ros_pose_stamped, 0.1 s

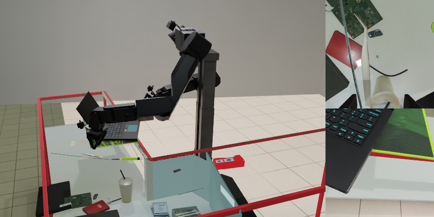R 345 -169 74, 85 11 -52, 21 -97 15, 99. L 638 315 56, 12 -7 -99, -44 -90 1, 40. Base. Camera 529 1871 807, -13 -93 -34, -99 14 0
right_pose: {position: {x: 0.3448, y: -0.1691, z: 0.0745}, orientation: {x: 0.862, y: 0.130, z: 0.490, w: 0.010}}
right_gripper: {position: 0.0994}
left_pose: {position: {x: 0.6377, y: 0.3154, z: 0.0561}, orientation: {x: 0.972, y: -0.224, z: 0.068, w: 0.022}}
left_gripper: {position: 0.0400}
base: {forward: 0.0000, left: 0.0000, turn_left: 0.000}

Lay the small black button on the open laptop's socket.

right_pose: {position: {x: 0.3449, y: -0.1690, z: 0.0744}, orientation: {x: 0.863, y: 0.130, z: 0.489, w: 0.011}}
left_pose: {position: {x: 0.6037, y: 0.3412, z: 0.0654}, orientation: {x: 0.981, y: -0.182, z: 0.069, w: 0.018}}
left_gripper: {position: 0.0420}
base: {forward: 0.0001, left: 0.0000, turn_left: -0.003}
